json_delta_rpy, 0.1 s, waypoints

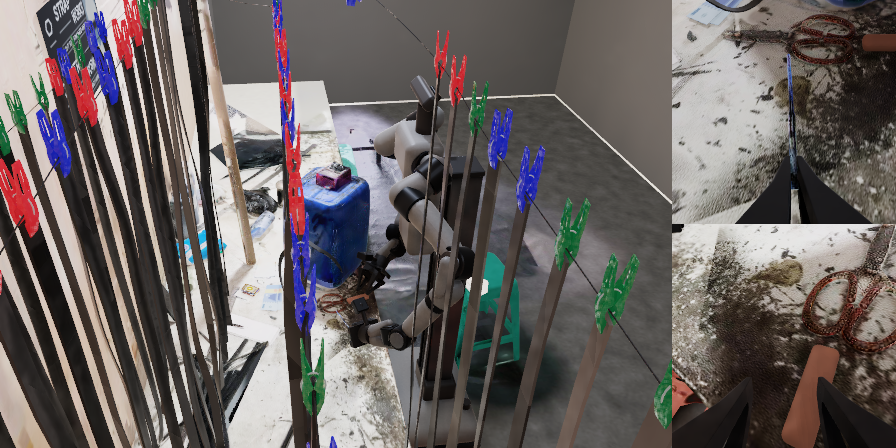R 163 33 50, 57 61 -55, 63 -75 -18, 40. L 227 245 68, 41 -74 -54, -90 -43 -9, 4. Camera 381 1594 1405, -6 -82 -56, -100 8 0

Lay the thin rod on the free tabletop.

{"right": {"position": {"x": -2.6, "y": -6.9, "z": 2.1}, "rotation": {"roll": -0.4, "pitch": -2.2, "yaw": -5.1}, "grip": 0.46}, "left": {"position": {"x": 3.8, "y": 6.0, "z": -4.7}, "rotation": {"roll": 0.2, "pitch": 0.1, "yaw": 0.0}, "grip": 0.00}}
